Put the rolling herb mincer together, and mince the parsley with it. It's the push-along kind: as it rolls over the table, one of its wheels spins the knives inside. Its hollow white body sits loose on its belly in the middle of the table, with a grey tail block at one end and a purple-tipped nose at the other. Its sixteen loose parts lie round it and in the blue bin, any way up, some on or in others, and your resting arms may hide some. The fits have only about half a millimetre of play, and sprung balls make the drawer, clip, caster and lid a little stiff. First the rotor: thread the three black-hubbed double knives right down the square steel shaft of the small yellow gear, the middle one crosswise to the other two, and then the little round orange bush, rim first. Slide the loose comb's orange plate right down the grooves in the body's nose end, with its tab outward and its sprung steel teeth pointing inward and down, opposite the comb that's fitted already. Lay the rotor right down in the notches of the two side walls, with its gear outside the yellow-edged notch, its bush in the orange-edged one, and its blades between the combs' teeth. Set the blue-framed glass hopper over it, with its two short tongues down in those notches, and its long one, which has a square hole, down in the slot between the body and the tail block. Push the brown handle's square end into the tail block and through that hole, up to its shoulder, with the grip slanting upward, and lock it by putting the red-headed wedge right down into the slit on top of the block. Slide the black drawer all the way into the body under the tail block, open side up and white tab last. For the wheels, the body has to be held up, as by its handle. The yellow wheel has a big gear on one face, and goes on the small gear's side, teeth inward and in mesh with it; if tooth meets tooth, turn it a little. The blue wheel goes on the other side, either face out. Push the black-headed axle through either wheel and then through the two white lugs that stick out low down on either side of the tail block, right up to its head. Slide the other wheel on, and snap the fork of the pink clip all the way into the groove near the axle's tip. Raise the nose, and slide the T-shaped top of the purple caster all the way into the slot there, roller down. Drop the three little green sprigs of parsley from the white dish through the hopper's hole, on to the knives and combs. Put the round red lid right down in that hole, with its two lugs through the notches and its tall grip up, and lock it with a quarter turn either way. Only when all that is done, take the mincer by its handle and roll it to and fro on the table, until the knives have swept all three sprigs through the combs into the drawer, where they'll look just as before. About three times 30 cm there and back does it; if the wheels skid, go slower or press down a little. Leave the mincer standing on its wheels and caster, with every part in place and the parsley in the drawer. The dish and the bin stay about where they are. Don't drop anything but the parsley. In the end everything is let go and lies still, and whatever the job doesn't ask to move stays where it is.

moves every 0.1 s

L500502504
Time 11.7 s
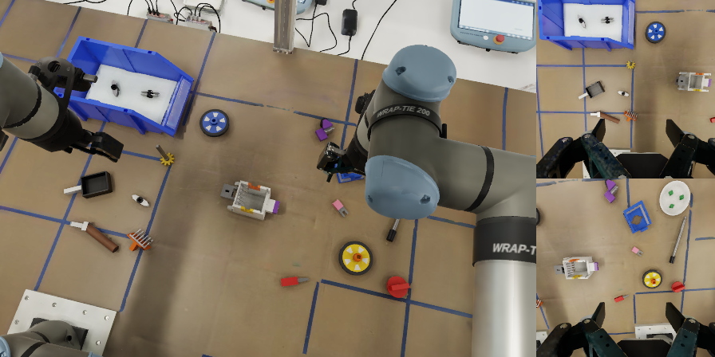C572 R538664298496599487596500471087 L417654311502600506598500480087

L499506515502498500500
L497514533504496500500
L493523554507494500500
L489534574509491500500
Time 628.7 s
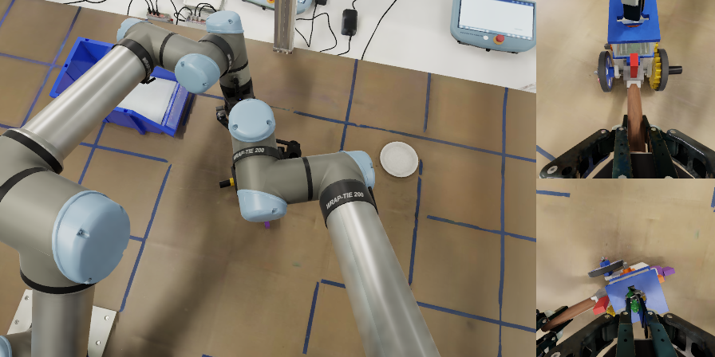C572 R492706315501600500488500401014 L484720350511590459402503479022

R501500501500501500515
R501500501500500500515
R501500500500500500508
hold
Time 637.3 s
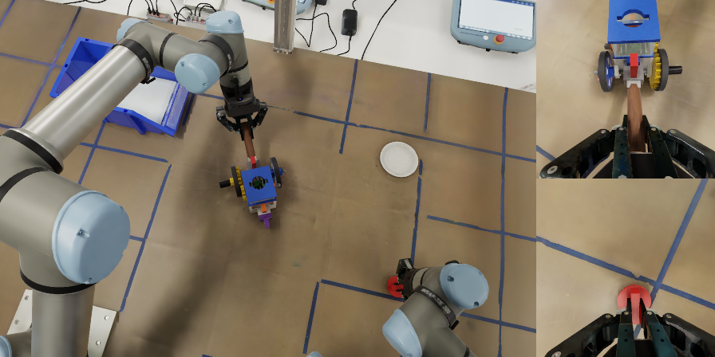C572 R583737252500600501515501401012 L484720350511590459402503479022

R499501500499500500487
R499501500499500500487
hold
hold
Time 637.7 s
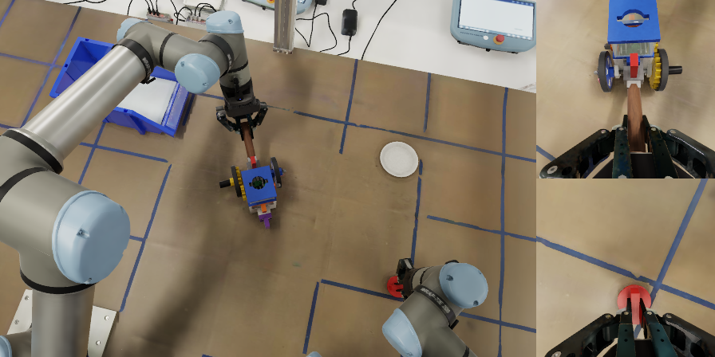C572 R583737252500600500514500401012 L484720350511590459402503479022

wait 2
R499498500
R499496500
R499490500
R500484500
R501479501
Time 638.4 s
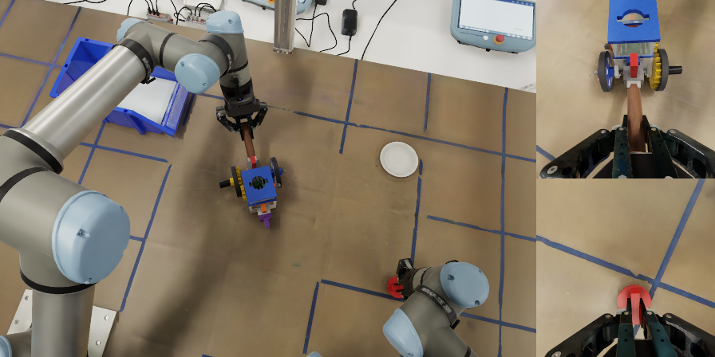C572 R583735251500600500514500401012 L484720350511590459402503479022

R501476501
R501479501
R501485501
R501490501
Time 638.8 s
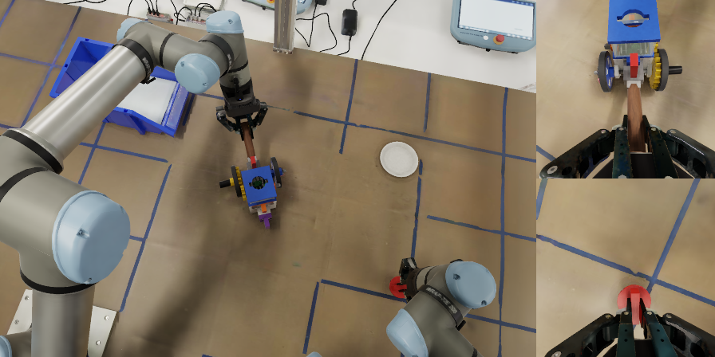C572 R583731251500600500514500401012 L484720350511590459402503479022

R501494501
R501496501
R501498501
hold
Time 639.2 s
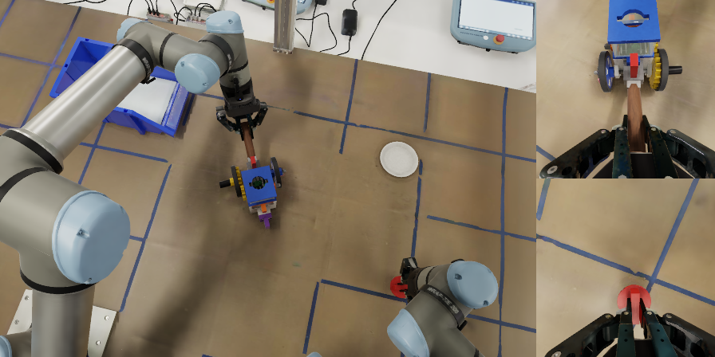C572 R583730251500600500515500401012 L484720350511590459402503479022

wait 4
R499498504
R495493516
R488486536
R476478559500499500490
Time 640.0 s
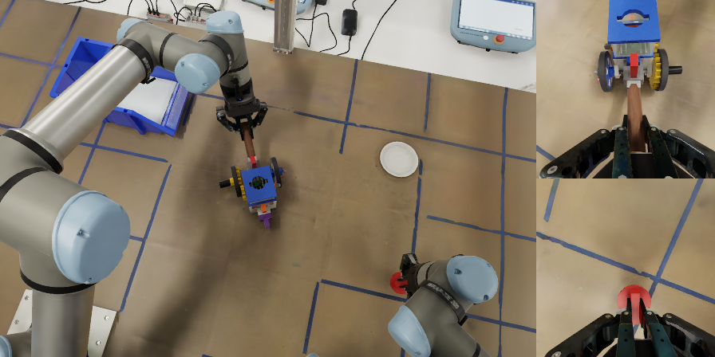C572 R582728255500600500515500401012 L484720350511590459402503479022

R460469581500498500490
R440461600499497500490
R447468582
R427464590
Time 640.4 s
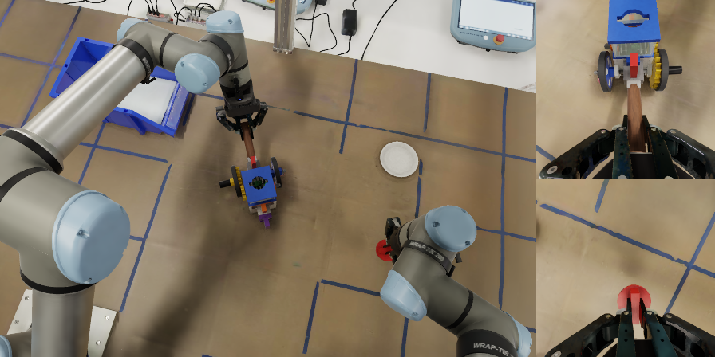C572 R571720276500600500516500401012 L484720350511590459402503479022

R405461593500497500490
R418469574
R395465577
R419475554
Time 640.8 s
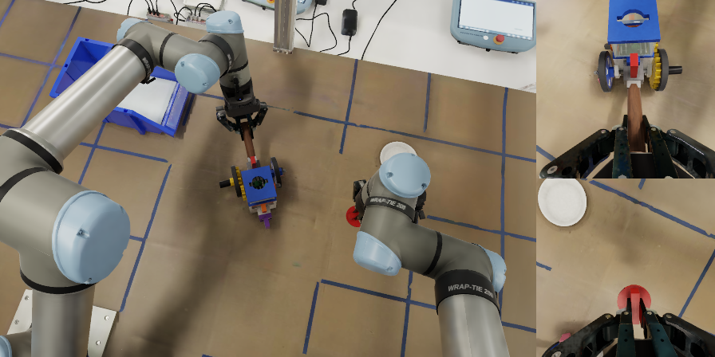C572 R551711296500600500518500402012 L484720350511590459402503479022

R396470556500498499490
R376467553
R396473541
R383472535499498499490
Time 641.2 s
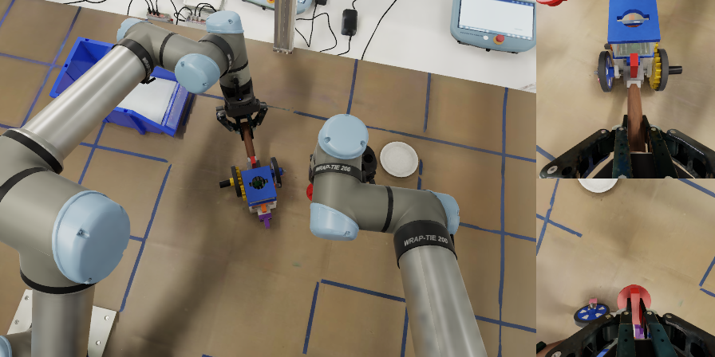C572 R526704308501600500520500402012 L484720350511590459402503479022

R383474526500498500490
R388476519
R407481512500498500490
R435487506
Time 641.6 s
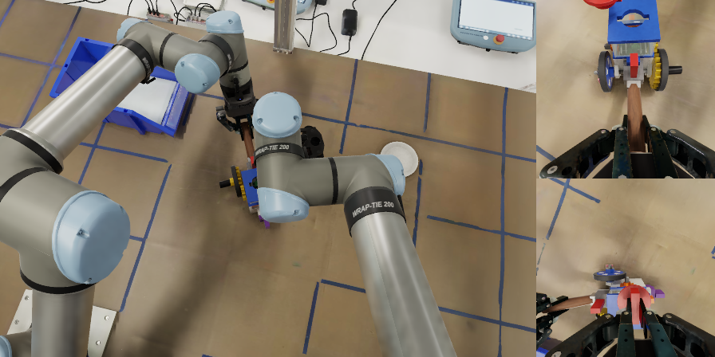C572 R500698314501600500521500402012 L484720350511590459402503479022

R461493503
R479497501
R490499500
R495500500
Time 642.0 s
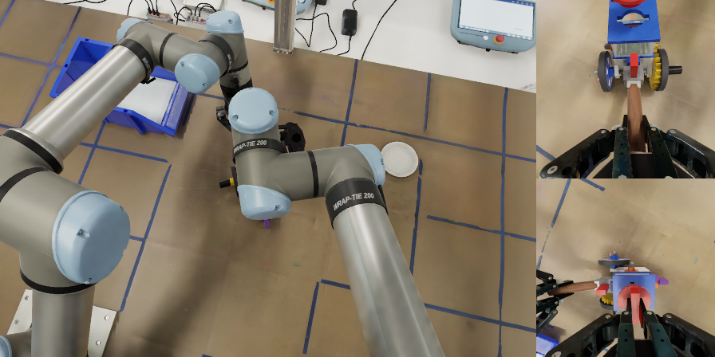C572 R493697314501600500522500402012 L484720350511590459402503479022

R497501499
hold
hold
hold
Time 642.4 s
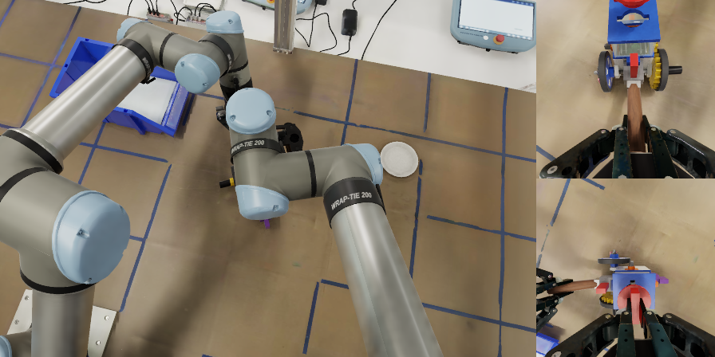C572 R492697314501600500522500402012 L484720350511590459402503479022

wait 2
R501502500
R501505500
R501507500
R501508500
R501507500
R501507500
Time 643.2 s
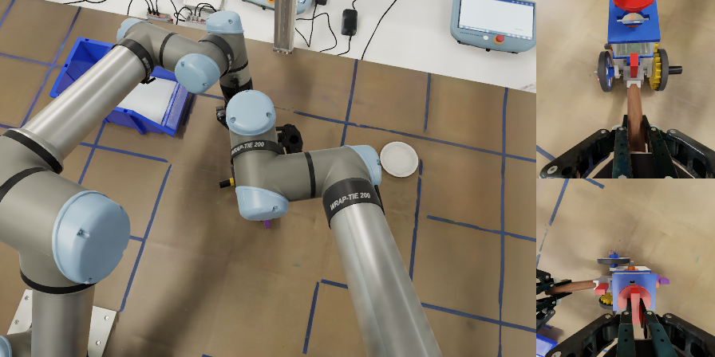C572 R492698314501600500522500402012 L484720350511590459402503479022

R501506500
R501506500
R501506500
R501505500
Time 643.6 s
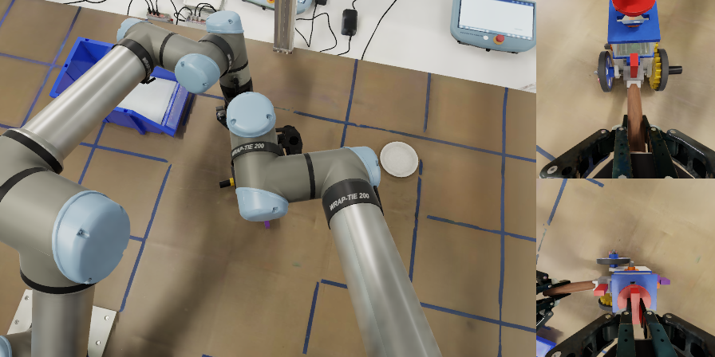C572 R492700314501600500522500402012 L484720350511590459402503479022

R501505500
R501505500
R501505500
R501504500
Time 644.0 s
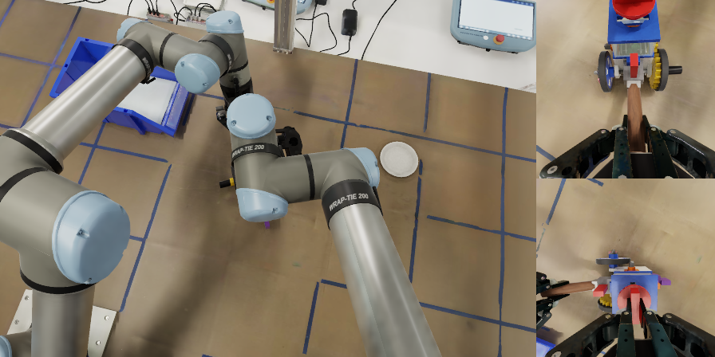C572 R492701314501600500522500402012 L484720350511590459402503479022

R501504500
R501504500
R501504500
R501504500
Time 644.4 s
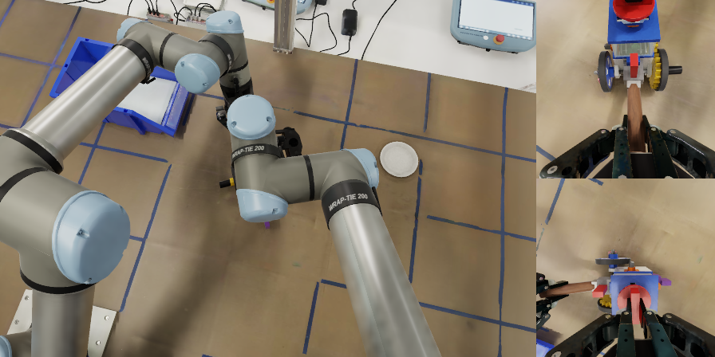C572 R492702314501600500522500402012 L484720350511590459402503479022

R501504500
R501504500
R501503500
R501502500
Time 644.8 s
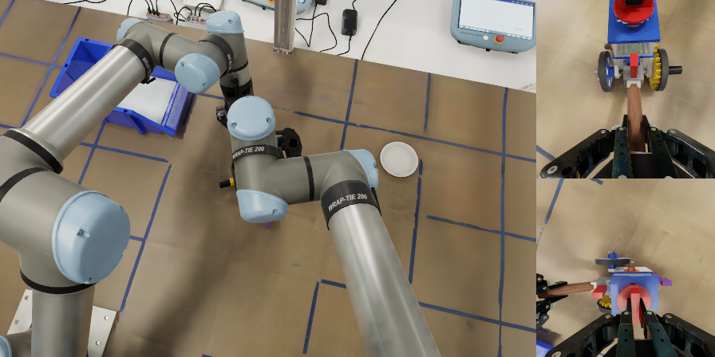C572 R492702314501600500522500402012 L484720350511590459402503479022

R501502500
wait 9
R500500501500499500490
R500501501
hold
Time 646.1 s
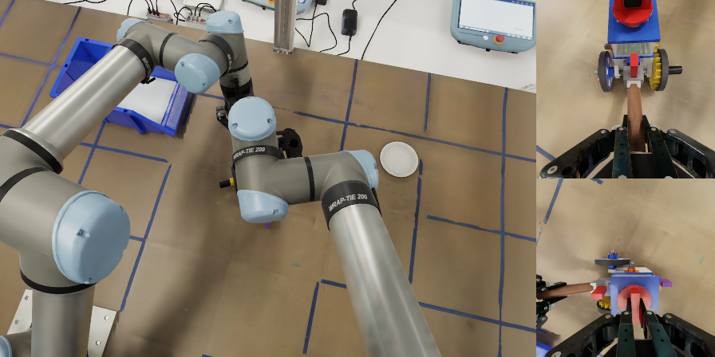C572 R492703314501600500522500403012 L484720350511590459402503479022

R500501500
R500501500
R500502500
R500503500
R500503500
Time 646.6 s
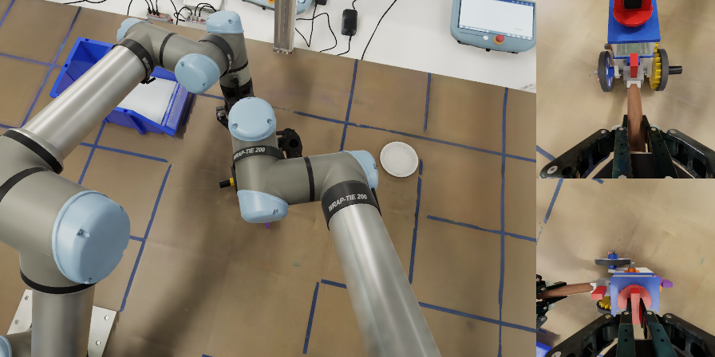C572 R492703314501600500523500403012 L484720350511590459402503479022

R500504500
R500503500
hold
hold
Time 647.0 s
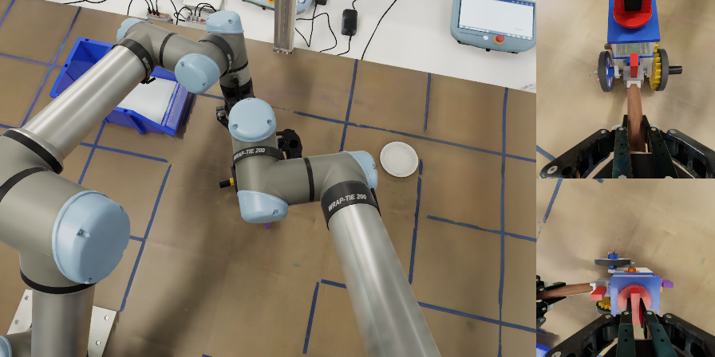C572 R492704314501600500523500403012 L484720350511590459402503479022

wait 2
R500501500
R500502500
R500503500501499501490
R500503500
R500503500
R500502500
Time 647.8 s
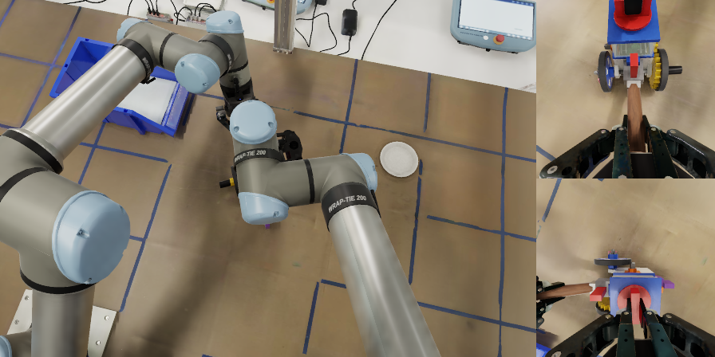C572 R492705314500600501523500403012 L484720350511590459402503479022

hold
R500501500
R500502500
hold
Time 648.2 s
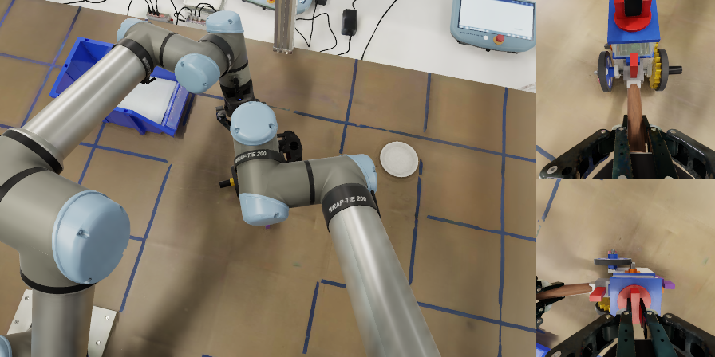C572 R492706314500600501524501403012 L484720350511590459402503479022

hold
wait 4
R500500500499508499490
R500501500499516499490
R500501500499516499490
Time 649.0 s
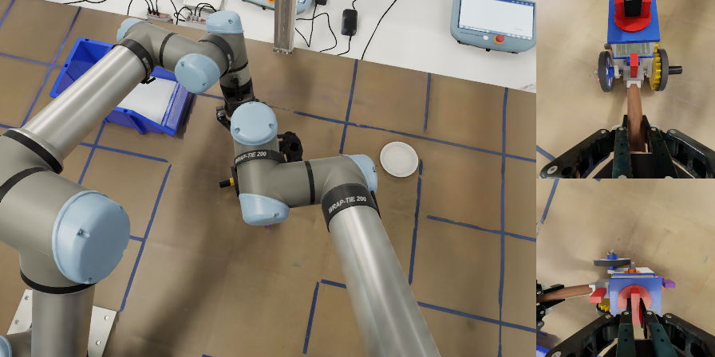C572 R492706314500600501519501402012 L484720350511590459402503479022

R500501500500513500490
R500500500500508500490
R500500500500504500490
hold
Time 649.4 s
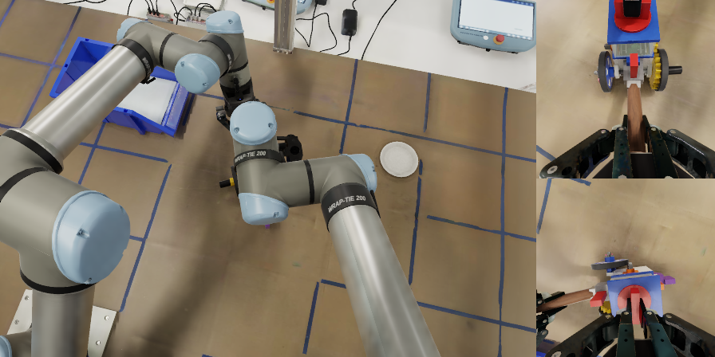C572 R492706314501600501510501401012 L484720350511590459402503479022

hold
hold
R500500499500508500490
R500500499500515500490
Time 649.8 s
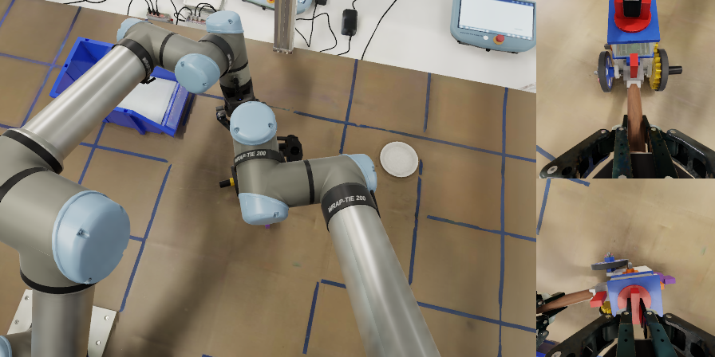C572 R492706314500600501508501400012 L484720350511590459402503479022

R500500499500522500490
R500500499500527500490
R500500499500529500490
R500500500499531499490
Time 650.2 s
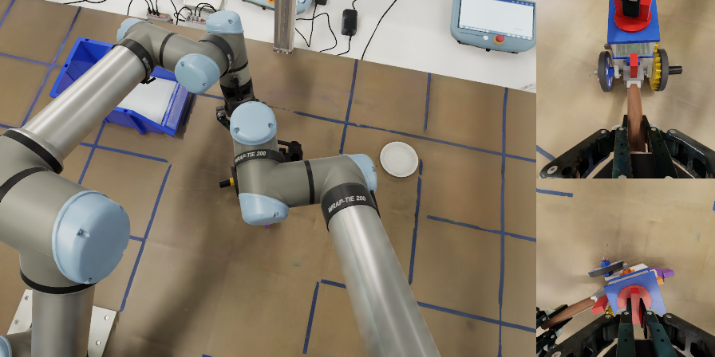C572 R492706314501600501488501401012 L484720350511590459402503479022

R500500500499531499490
R500500500499531499490
R500501500500531499490
R500501500500531500490
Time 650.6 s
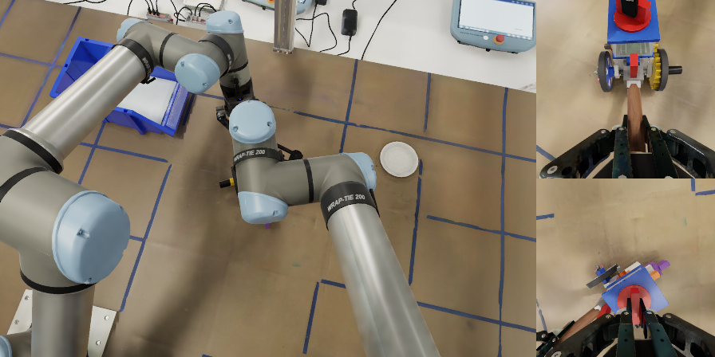C572 R493706314501600500462500407012 L484720350511590459402503479022

R500500500500531500490
R500500500500531500490
R499500500500531500490
R499500500500531500490
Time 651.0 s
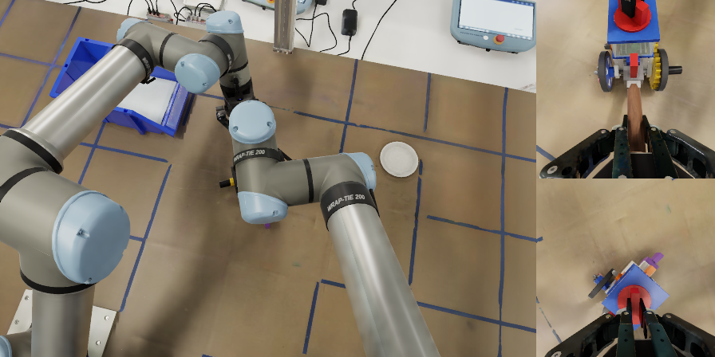C572 R493706314501600500440501420012 L484720350511590459402503479022

R499500500500531500490
R500500500500531500490
R500500500500531500490
R500500500499531500490
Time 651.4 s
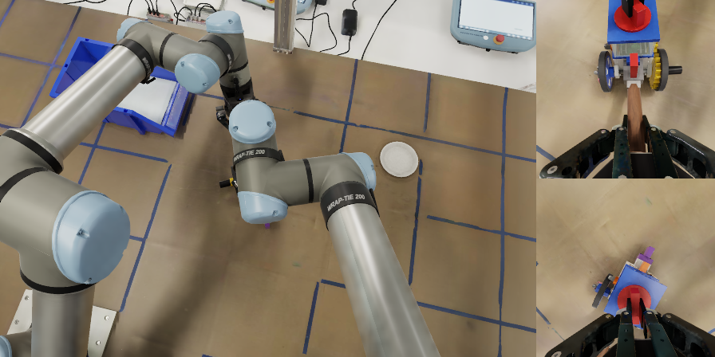C572 R492706314501600500421501439012 L484720350511590459402503479022

R500500500499531500490
R500500500499531500490
R500500501500531500490
R500501501500532499490
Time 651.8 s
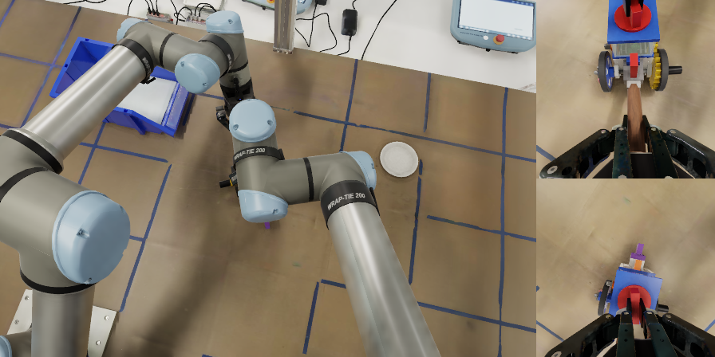C572 R492706314501600499408500461012 L484720350511590459402503479022

R499501501500524499490
R500500501500517500490
R500500500500509500490
R499500500500504500490
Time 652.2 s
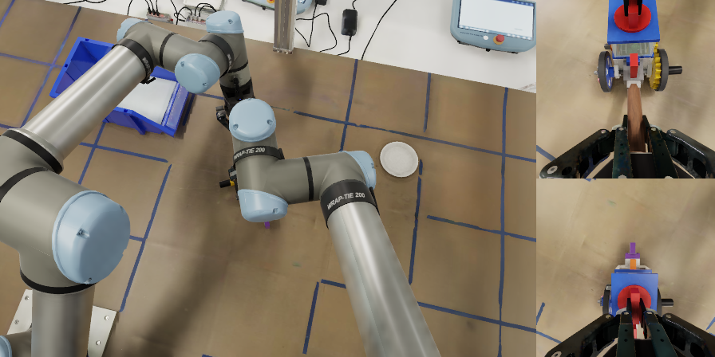C572 R492706314501600499403501477012 L484720350511590459402503479022

hold
hold
hold
R500500500500500500517
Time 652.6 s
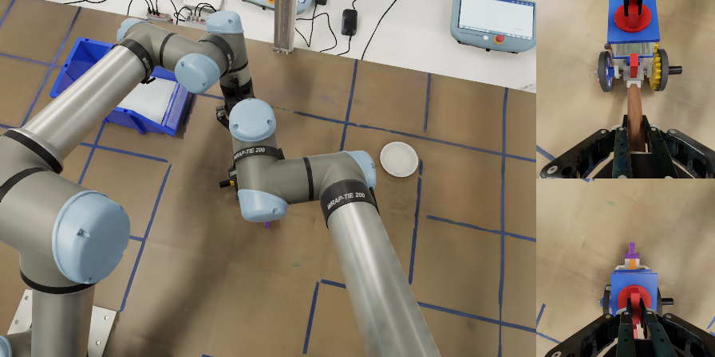C572 R492706314501600499403501478012 L484720350511590459402503479022

R500500500500500500517
R500500500500500500517
R500500500500500500517
R500500500500500500509
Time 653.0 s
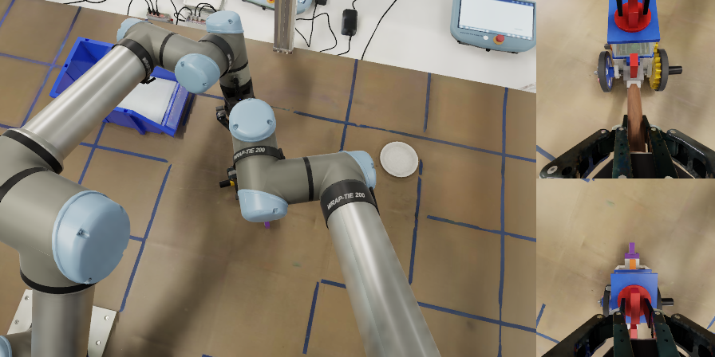C572 R492706314501600499403501478029 L484720350511590459402503479022

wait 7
R500495500
R500490500
R500484500
R500479501
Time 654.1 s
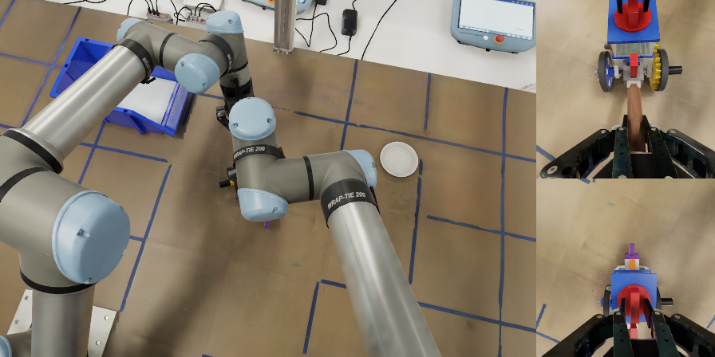C572 R492705314501600498403501478029 L484720350511590459402503479022

R500476501
R500478501
R501478500
R503477500
